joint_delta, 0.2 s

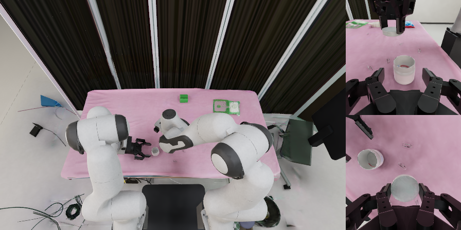R joints -6 11 40 -141 -13 148 -54, 396 25 97, -1 0 -100, 79 -61 0, 51. L joints 4 29 14 -143 -74 101 128, 362 155 44, 2 -94 -34, -100 -2 -1, 68. Camera -104 24 1199, 54 -2 -84, -1 -100 2

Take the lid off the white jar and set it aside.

R472488493485510508449460 L467430501466483564428499
